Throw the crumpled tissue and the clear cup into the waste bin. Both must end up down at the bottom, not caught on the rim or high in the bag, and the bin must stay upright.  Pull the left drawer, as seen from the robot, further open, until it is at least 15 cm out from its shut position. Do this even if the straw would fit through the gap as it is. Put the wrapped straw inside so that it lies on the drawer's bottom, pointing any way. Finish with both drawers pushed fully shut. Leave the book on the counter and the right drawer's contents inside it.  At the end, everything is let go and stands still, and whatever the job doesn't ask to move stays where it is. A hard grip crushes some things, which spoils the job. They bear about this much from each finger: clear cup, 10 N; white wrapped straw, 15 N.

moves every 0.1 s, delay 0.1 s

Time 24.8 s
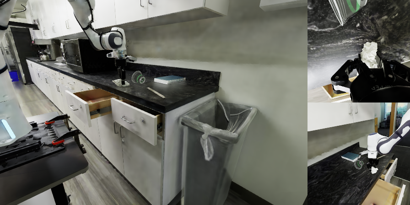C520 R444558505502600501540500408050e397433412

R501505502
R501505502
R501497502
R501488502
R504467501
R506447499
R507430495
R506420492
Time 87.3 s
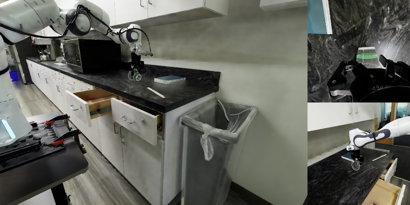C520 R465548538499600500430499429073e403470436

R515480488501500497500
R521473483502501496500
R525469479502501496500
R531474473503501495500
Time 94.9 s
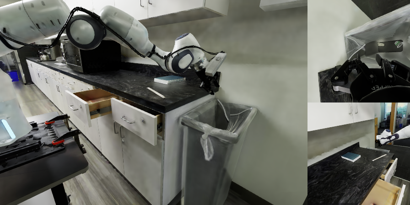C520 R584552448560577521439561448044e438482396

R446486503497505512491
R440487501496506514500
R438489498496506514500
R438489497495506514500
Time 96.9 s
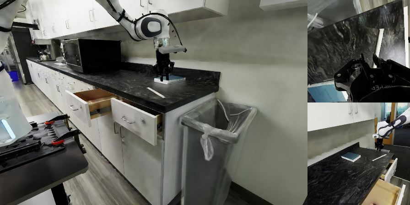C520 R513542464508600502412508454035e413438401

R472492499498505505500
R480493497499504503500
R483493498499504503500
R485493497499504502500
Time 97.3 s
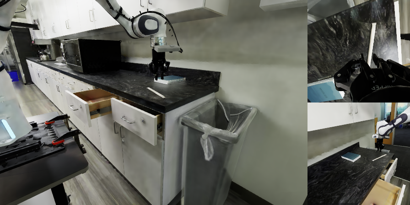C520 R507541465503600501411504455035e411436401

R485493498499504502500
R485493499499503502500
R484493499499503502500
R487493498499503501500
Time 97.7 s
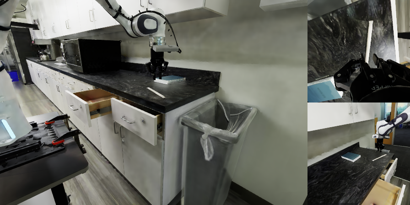C520 R505541465501600501410501456035e410435401

R489493497499503501500
R489493497499503501500
R491494497499503501500
R493494497499503500500
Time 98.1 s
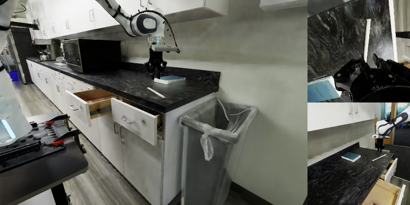C520 R503541466499600500410499456035e409435401

R494494497499503500500
R495494497499503499500
R495494496499503499500
R496494496499503499500
R496495496
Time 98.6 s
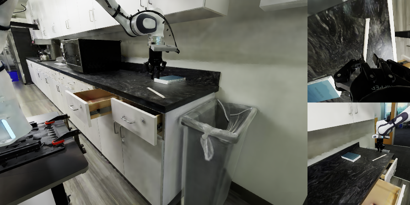C520 R502540466499600500410499457035e409434401

R498496497
R499498497
R501500498
R502501498
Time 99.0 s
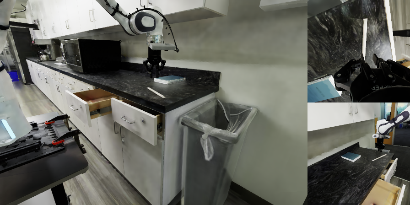C520 R500539465499600500409499458035e408433400

R503502499
R503502499
R503501500
R502501501
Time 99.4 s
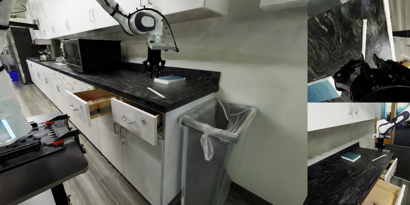C520 R501539465500600499409499458035e408433400

R502501501
R502501501
R502501501
R502501501
R502501501
R502501501
R502501501
R502501501
R502501501
R502501502
R502507502
R502513501
R503524500
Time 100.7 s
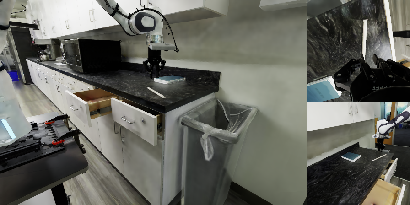C520 R501540465500600499409499458035e408434400

R503533500501500500500
R503539499
R502541498
R501538498
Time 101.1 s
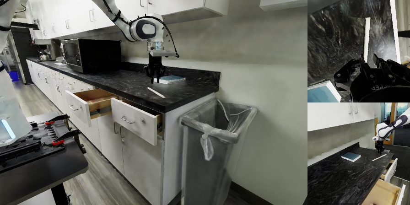C520 R502550465500600499409500458035e411437402

R501534498
R501523498
R500515498
R500508498
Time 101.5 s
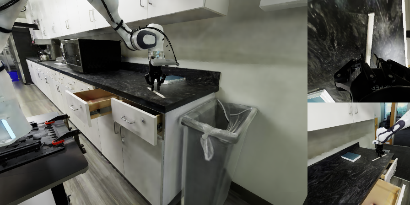C520 R503560465500600499409500458035e414441404

R500505498
R499504498
R499504498
R499503498
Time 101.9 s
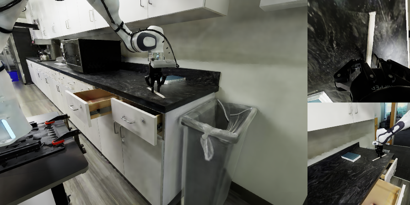C520 R503561465500600500409500458035e414442404

R499502498
R499501498501500500474
R499501498501500500474
R499500497501500501477
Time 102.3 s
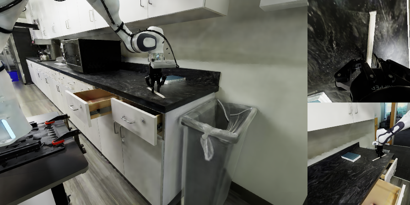C520 R503561465500600500409500458022e415442404

R498501497501500501487
R498501497
R498501498
R497501499
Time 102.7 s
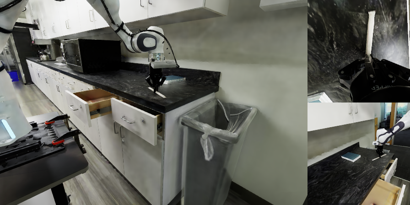C520 R503561465500600500409500459009e415442404

R497501499
R497501499
R497501499
R497501499
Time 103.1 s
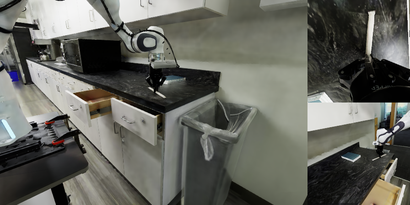C520 R503561465500600500409501459009e415442404

R497501499
R496493499
R496485500
R490468502
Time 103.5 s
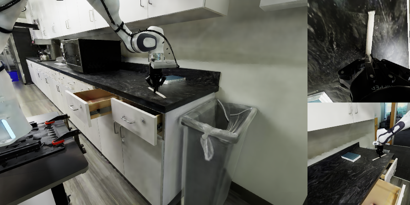C520 R503561464500600501409500458009e414441403

R486452505
R483449506
R481454506
R485468503
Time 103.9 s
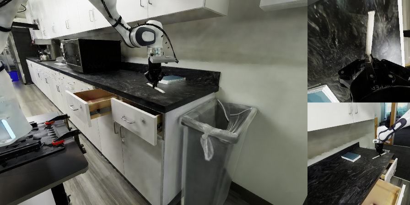C520 R501551466501600501410501457009e411437402

R488482502
R492490501
R494494502
R496493503
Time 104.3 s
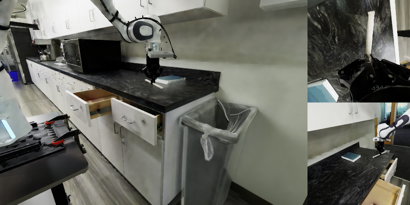C520 R498548465500600501410501457009e409434400

R497492504
R498491504
R498492504
R500494503
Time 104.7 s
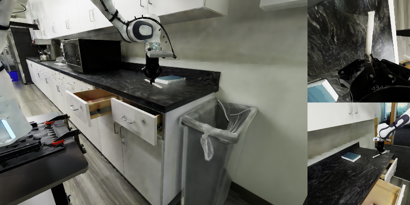C520 R497547466500600501409500458009e408434400

R502498502
R503500501
R504502500
R503502500
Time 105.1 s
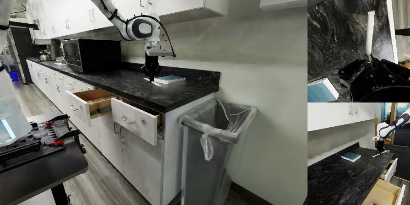C520 R497546466500600501409500459009e408433400

R503503501
R502503502
R502503502
R502503502
R502502501
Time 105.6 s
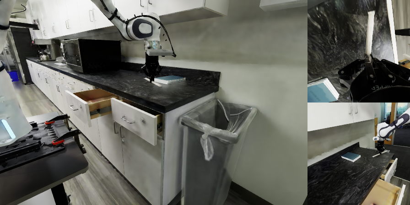C520 R497546466500600501409500459009e408433401

R501502501
hold
hold
hold
